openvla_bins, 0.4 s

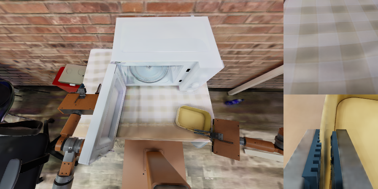R 284 191 528, -87 -6 49, 19 -96 22, 4. L -272 -42 551, 3 -74 67, 100 2 -2, 88. Camera 603, -2 -34 -94

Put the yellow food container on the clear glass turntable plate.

124 115 104 128 132 133 0 128 128 128 128 128 128 255
